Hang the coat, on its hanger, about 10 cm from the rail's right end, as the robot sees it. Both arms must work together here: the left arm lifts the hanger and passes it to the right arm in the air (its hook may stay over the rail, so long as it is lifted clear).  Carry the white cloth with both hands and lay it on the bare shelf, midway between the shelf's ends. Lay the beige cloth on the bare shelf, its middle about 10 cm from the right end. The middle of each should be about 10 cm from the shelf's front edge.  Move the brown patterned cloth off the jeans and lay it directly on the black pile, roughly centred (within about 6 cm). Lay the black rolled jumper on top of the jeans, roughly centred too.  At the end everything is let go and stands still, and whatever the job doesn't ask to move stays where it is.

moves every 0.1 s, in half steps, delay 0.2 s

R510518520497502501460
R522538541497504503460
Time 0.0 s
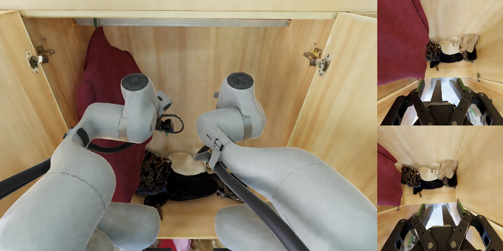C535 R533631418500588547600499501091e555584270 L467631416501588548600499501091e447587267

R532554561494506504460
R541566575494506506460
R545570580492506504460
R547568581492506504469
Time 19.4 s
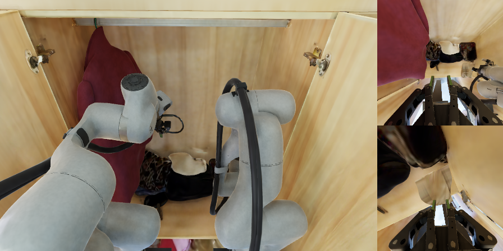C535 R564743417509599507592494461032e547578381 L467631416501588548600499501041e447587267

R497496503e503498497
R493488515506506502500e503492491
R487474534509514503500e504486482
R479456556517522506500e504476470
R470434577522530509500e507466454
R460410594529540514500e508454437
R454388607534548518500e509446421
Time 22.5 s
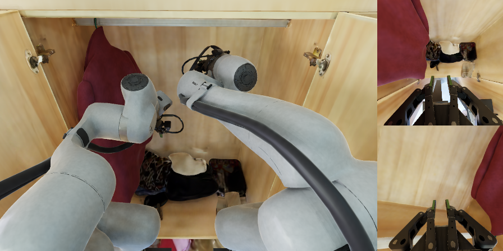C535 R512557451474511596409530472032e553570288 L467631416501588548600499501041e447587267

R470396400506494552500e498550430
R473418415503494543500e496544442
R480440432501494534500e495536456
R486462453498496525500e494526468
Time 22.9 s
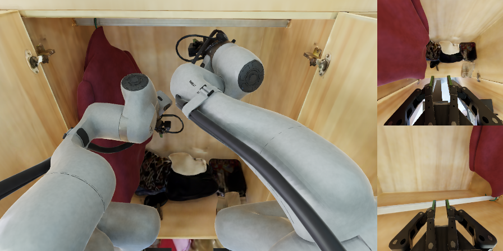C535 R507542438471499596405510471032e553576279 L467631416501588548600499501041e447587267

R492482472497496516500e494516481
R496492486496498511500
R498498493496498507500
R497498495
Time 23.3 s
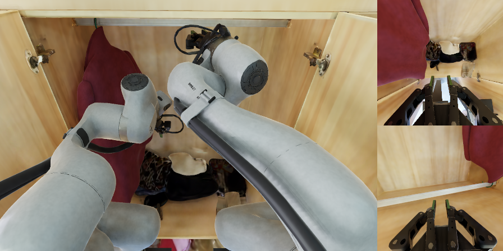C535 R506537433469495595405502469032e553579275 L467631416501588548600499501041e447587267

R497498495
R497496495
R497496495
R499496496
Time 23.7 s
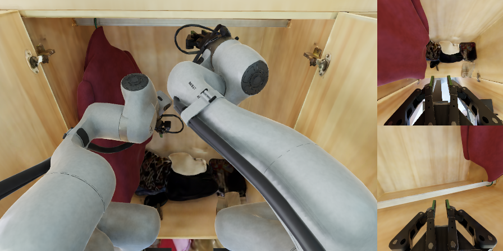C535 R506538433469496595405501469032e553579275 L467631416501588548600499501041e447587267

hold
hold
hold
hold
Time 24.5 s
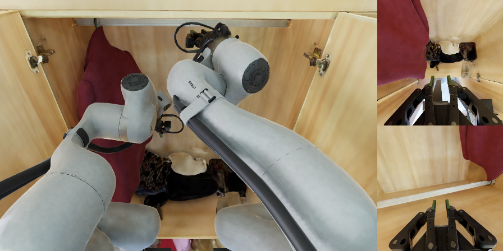C535 R505537432469497595405500469032e552580274 L467631416501588548600499501041e447587267

L507492504503504497500e500500500
L518482510506508494500e501502498
L528468516510516489500e501502498
L539452521516522484500e501504496
L546436528521526482500e501504496
L546420532528528480500e504506495
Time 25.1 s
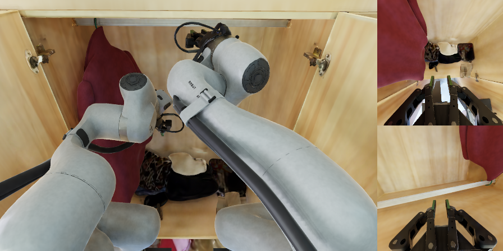C535 R505537432469497595405500469032e552580274 L470629417506586550600495496041e447587267

L543404535535530478500e504508493
L537390535539530477500e505510491
L528378537545530479500e505510491
L520366536551526479500e505510491
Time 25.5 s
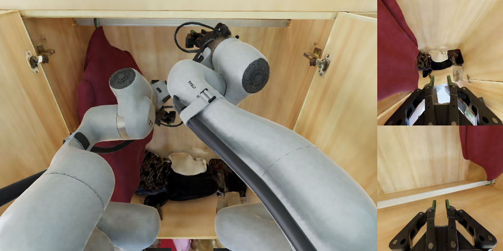C535 R505537432469497595405500469032e552580274 L478617422523576560597486480041e447587267

L508358534555524480500e505510491
L494352530558518483500e507510492
L479350525559514486500e507510492
L466350520561508487500e507510492
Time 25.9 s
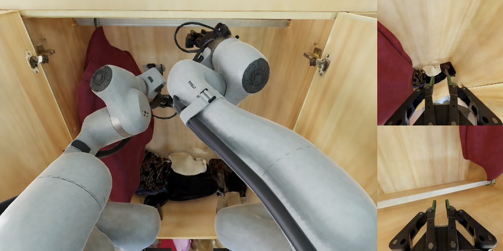C535 R505537432469497595405500469032e552580274 L481597428539555573592483464041e447588266

L451352515561500488500e507510492
L437360511560494490500e507510492
L425370505557488494500e507510492
L417382498552484496500e504510493
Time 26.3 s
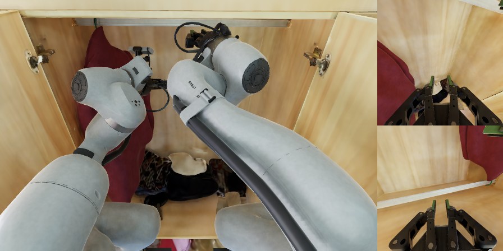C535 R505537432469497595405500469032e552580274 L476575431544528585590489457041e448590265

L410396493547480497500e504510493
L407410488543476497500e504508493
L408426486539474498500e506508494
L411440483532472498500e506508494
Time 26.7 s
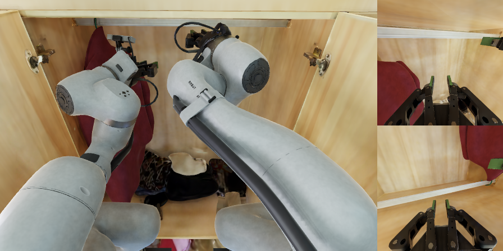C535 R505537432469497595405500469032e552580274 L462558430535502594594497465041e449591264

L415452482526474498500e506508496
L422464482522474499500e506506496
L428472482517476499500e504506495
L438480484513478500500e503506497
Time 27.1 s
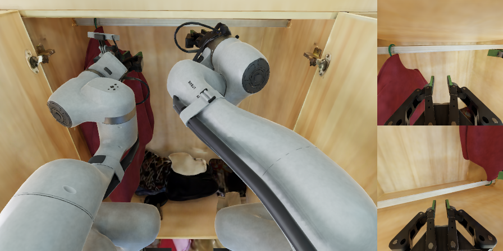C535 R505537432469497595405500469032e552580274 L452552429524490597597499476041e449592263

L448484485510482501500e503504497
L458488486508486501500e503504497
L468490489506490500500e501504496
L478492491504492499500e501502498
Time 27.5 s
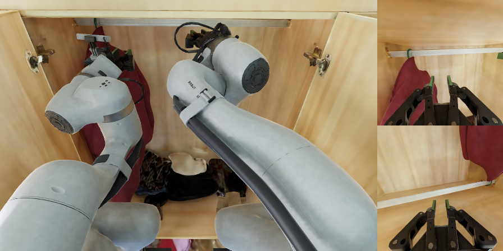C535 R505537433469497595405500469032e552580274 L445551427515485598599500484041e450592263

L484492492503494499500
L487492494
L491492495
L493494496
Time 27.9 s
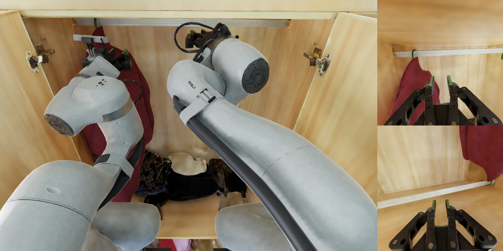C535 R505537433469497595405500469032e552580274 L443551426513484598599500487041e450592263

L495494496
L497496497
hold
hold
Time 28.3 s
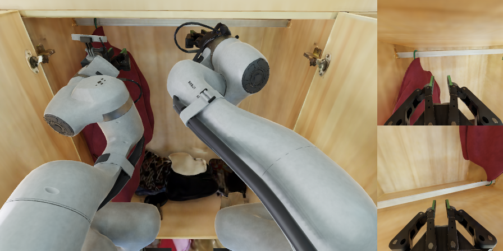C535 R505537433469497595405500469032e552580274 L442550426512484598599500488041e450592263

hold
hold
hold
hold
hold
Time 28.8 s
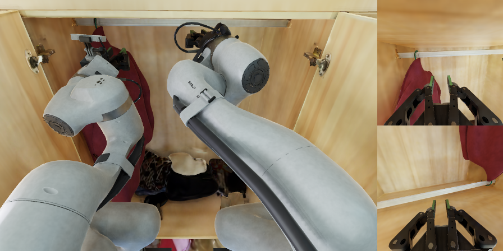C535 R505537433469497595405500469032e552580274 L442550426512484598599500488041e449592263

hold
hold
hold
hold
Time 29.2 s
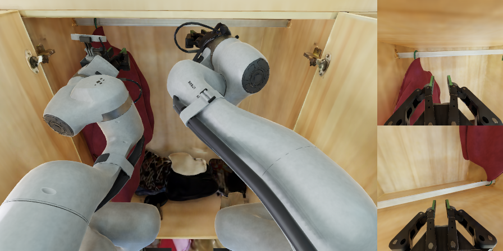C535 R505537433469497595405500469032e552580274 L442550426512483598599500488041e449592263

L473500516500496500500
L449498534502494501500
L431496544502490501500
L419492560499490502500
L412490568499488502500
L416488569499488502500
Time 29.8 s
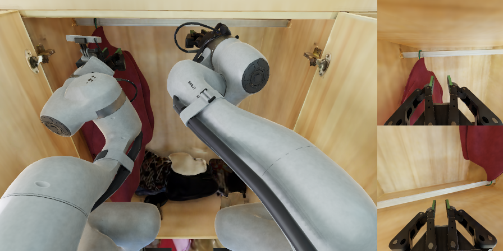C535 R505537433469497595405500469032e552580274 L435550428508482598600500492041e451589265

L419488579500488500500
L424488584500488500500
L433488581500490500500
L448490582
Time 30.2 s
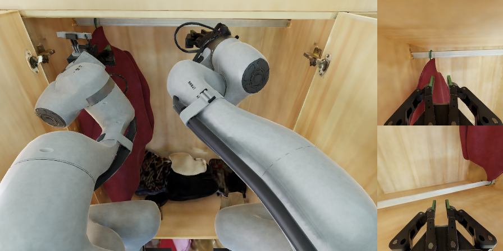C535 R505537433469497595405500469032e552580274 L423549438502483598600500498041e457581274

L463490579
L476492572
L484492556
L490494549
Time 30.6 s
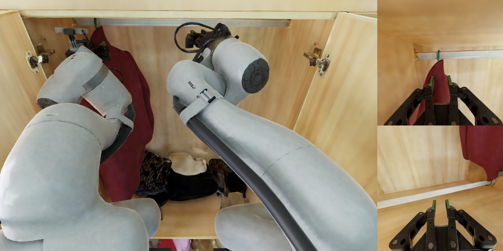C535 R505537433469497595405500469032e552580274 L418549446499483599600500501041e459575282

L492494542
L496494539
L496494537
L495496534
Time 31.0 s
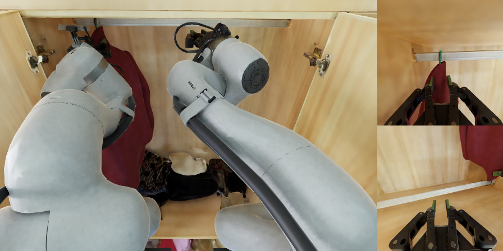C535 R505537433469497595405500469032e552580274 L417548451499483599600500501041e459571287

L495496534
L493496534
L494498530
L494498523
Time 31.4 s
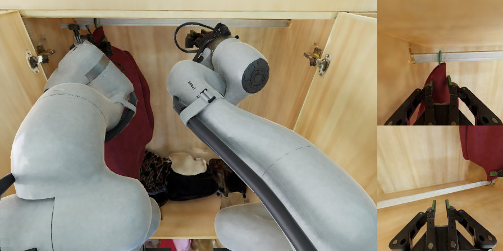C535 R505537433469497595405500469032e552580274 L418548454499483599600500501041e459569290

L494498517
L496498513
L494498511
L495498509
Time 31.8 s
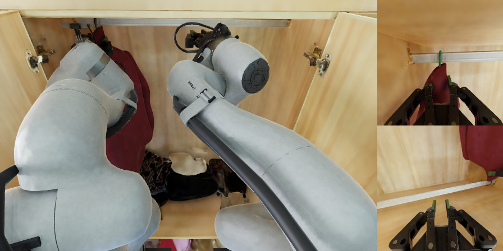C535 R505537433469497595405500469032e552580274 L417548456499483599600500501041e459568292

L496500507
L499500504
hold
hold
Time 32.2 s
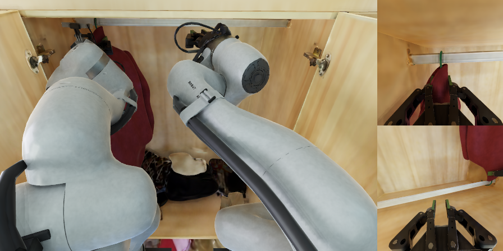C535 R505537433469497595405500469032e552580274 L416548457499483598600501501041e461568293

hold
hold
L530498497505512497486
L560498497507522498486
L584500494511530499489
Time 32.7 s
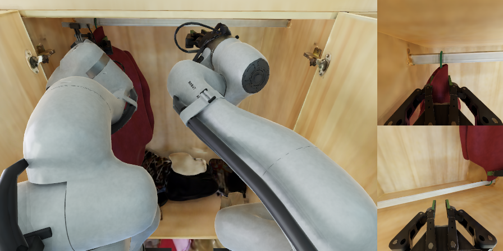C535 R505537433469497595405500469032e552580274 L417547457500482598600500500039e461568294

L598508490511534499500
L611510484511538497500
L622514481509542497500
L599516480507534498500
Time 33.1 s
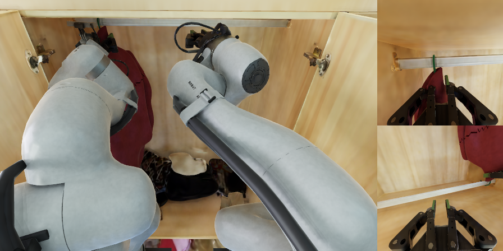C535 R505537433469497595405500469032e552580274 L427545459513476596599500487028e460568293

L597518480507532498500
L594520478505532497500
L592520478505530497500
L573520478503524499500
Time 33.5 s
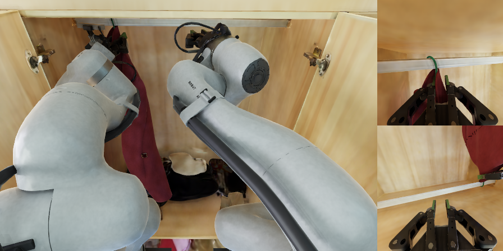C535 R505537433469497595405500469032e552580274 L439544458526472592596500472028e457569291

L566520478503522499500
L568520478504522501500
L568522478504522501500
L561520480502520501500
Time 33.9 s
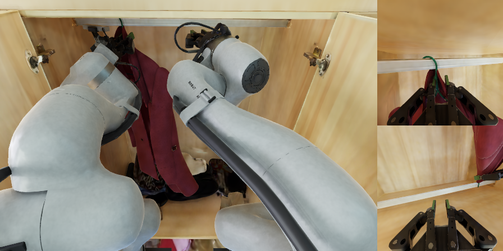C535 R505537433469497595405500469032e552580274 L446544458533469589594499465028e456569290

L551518481502516501500
L547520480502514501500
L546520482502514501500
L549520480502516501500
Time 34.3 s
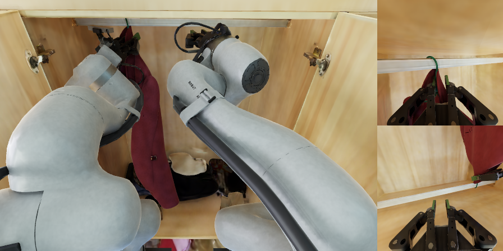C535 R505537433469497595405500469032e552580274 L450544458538468587592499460028e455569290

L546522482502514501500
L539522483499512502500
L535524484499510502500
L530522485499510502500
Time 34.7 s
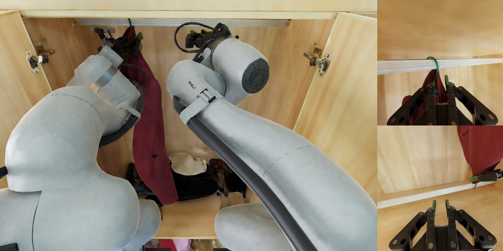C535 R505537433469497595405500469032e552580274 L453544457540467585590499457028e455569290

L528522484499508502500
L524522485499508502500
L522522484499506502500
L520520484499506502500
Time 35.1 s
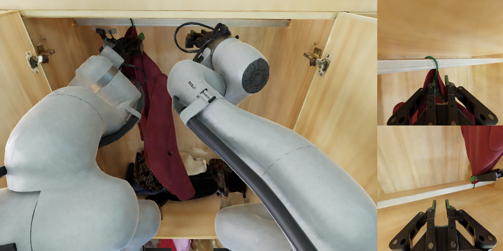C535 R505537433469497595405500469032e552580274 L454545457542467585590499456028e454569290

L520516485499506504500
L520516485499506504500
L521516486501506504500
L521516486501506504500
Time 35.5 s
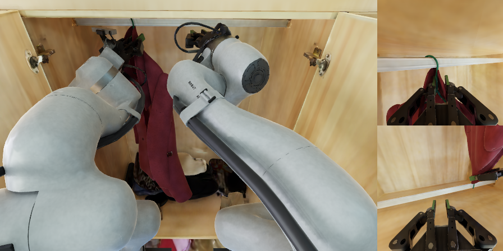C535 R505537433469497595405500469032e552580274 L454545457542467585589498455028e454569290

L521516486501504504500
L521516486501504504500
L521514488501504504500
L518514489501504504500
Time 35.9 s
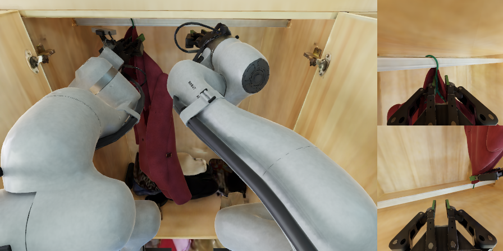C535 R505537433469497595405500469032e552580274 L454545457542466584589498455028e453569290

L518512489501504504500
L516512489
L514510490501504504472
L511508491501504504472
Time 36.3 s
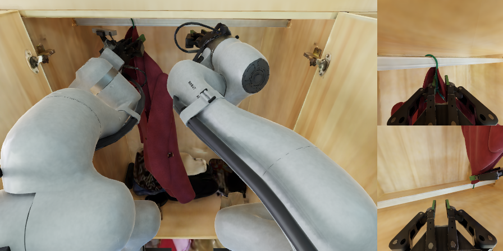C535 R505537433469497595405500469032e552580274 L455545457542466584589498455028e453569289

L509508492501504504474
L504506493500502506484
L506504494500504506493
L506500494500506506495
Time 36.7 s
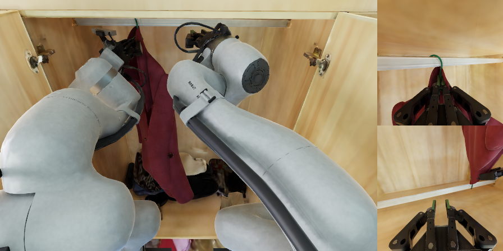C535 R505537433469497595405500469032e552580274 L454545456542466584589498454005e453569289

L506492494500508506495
L508486494499510504495
L508482496499512504495
L508476496499512502495
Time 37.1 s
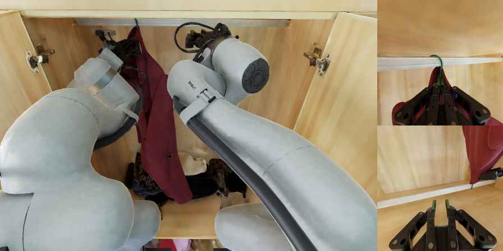C535 R505537433469497595405500469032e552580274 L454545456545467583588499453005e452569289

L509476497501510503495
L509476499501506503495
L509476499
L507476498
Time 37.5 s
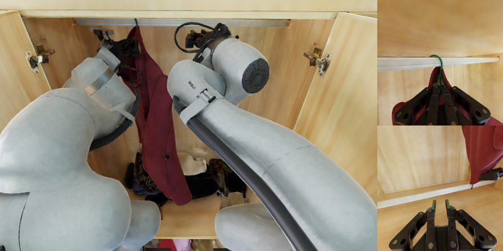C535 R505537433469497595405500469032e552580274 L454545456547468582587499450005e452569290

L504476499
L504476499
L503476499
L498476499
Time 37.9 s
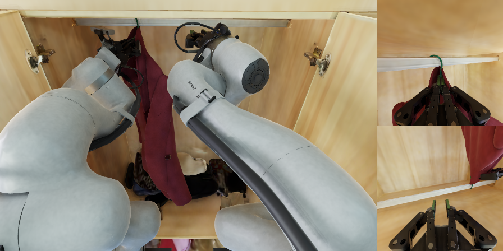C535 R505537433469497595405500469032e552580274 L456545456548469582586500449005e451569290

L492476499
L489476501
L487478500
L491486501
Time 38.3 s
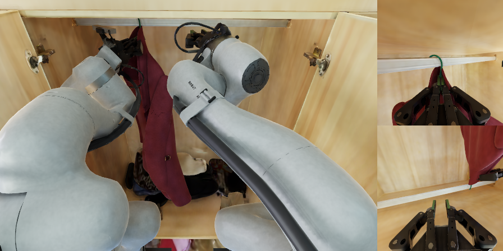C535 R505537433469497595405500469032e552580274 L456544455549469581586500448005e451569290

L495494503
hold
hold
hold
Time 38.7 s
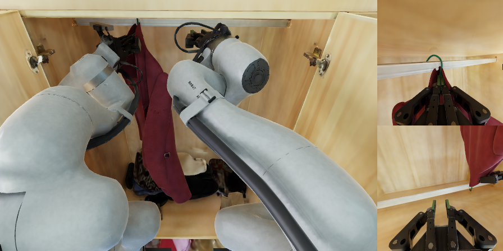C535 R505537433469497595405500469032e552580274 L455542456549468581586501449005e451569290

hold
hold
hold
hold
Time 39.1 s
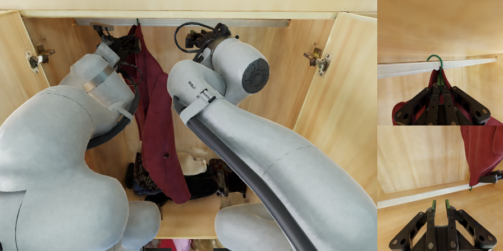C535 R505537433469497595405500469032e552580274 L455543456549468581586500449005e451569290

hold
L527498496500504500495
L552498496500508500495
L578498494502512501495
L591496492502516501495
L593496493502516501495
L591496492502516501495
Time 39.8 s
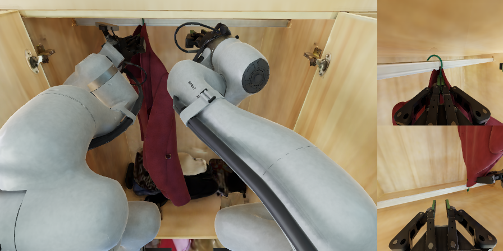C535 R505537433469497595405500469032e552580274 L464543456553468579583501445005e450569290

L589496493502514501495
L588496495502514501495
L587496499502514501495
L586496501501514503495
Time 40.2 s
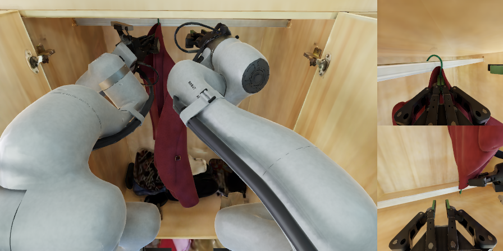C535 R505537433469497595405500469032e552580274 L477542454559468574578502438005e450568291

L560498503502508501495
L555498506502508501495
L549498506502506501495
L549498504501506503495
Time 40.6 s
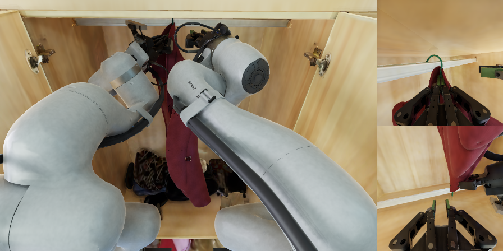C535 R505537433469497595405500469032e552580274 L489542453564469570574502433005e450568292

L536498506
L530498506502504501495
L525498506
L523498506502502501495
